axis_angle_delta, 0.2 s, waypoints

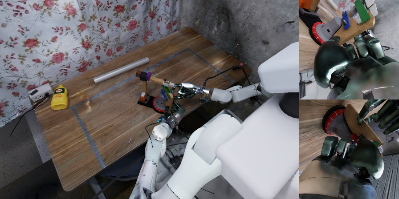R 388 -18 139, 23 96 -17, -97 23 -5, 14, tips 44 -144 240, 43 -167 240, 37 -138 147, 59 -137 142, 72 -143 123. L 362 25 95, 93 -28 -24, -29 -96 0, 12, tips -29 159 227, -29 183 227, -9 153 138, 12 156 132, 27 165 118. Camera -57 482 1002, 47 -35 -81, -59 -80 0

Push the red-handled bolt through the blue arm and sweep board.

right position: -0.1 -0.1 -0.2; rotation: -0.40 -0.92 0.00 1.4; gripper: 0.0; index: 0.0 0.0 0.0
left position: 0.0 0.0 0.0; rotation: 0.71 -0.57 -0.42 0.1; gripper: 0.0; thumb: 0.0 0.0 0.0; index: 0.0 0.0 0.0; ring: 0.0 0.0 0.0
